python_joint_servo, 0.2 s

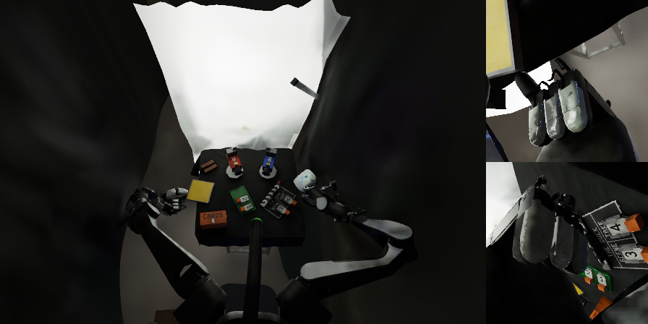R joints -35 -39 45 -127 -17 44, 424 -270 91, 0 1 -100, -92 -40 0, 97, tips 26 133 65, 32 7 74, 21 72 4, 37 72 -9, 51 70 -22. L joints 75 -72 119 -102 58 5, 448 322 3, 76 -65 0, -1 -1 -100, 34, tips 27 -103 82, 27 -42 84, 14 -73 20, 29 -74 7, 44 -78 -6. Camera -118 18 1182, 54 2 -84, 1 -100 -1
right.servo_j([-0.612, -0.674, 0.788, -2.217, -0.298, 0.772])
right.gripper.move(0.097)
right.move_thumb(0.026, 0.133, 0.065)
right.move_index(0.032, 0.007, 0.074)
right.move_middle(0.021, 0.072, 0.004)
right.move_ring(0.037, 0.072, -0.009)
right.move_little(0.051, 0.070, -0.022)
left.servo_j([1.316, -1.257, 2.085, -1.773, 1.004, 0.079])
left.gripper.move(0.034)
left.move_thumb(0.027, -0.103, 0.082)
left.move_index(0.027, -0.042, 0.084)
left.move_middle(0.014, -0.073, 0.020)
left.move_ring(0.029, -0.074, 0.007)
left.move_little(0.044, -0.078, -0.006)

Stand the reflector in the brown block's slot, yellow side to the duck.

right.move_middle(0.020, 0.072, 0.004)
left.servo_j([1.286, -1.229, 2.021, -1.748, 0.963, 0.073])
left.gripper.move(0.040)
left.move_thumb(0.027, -0.102, 0.082)
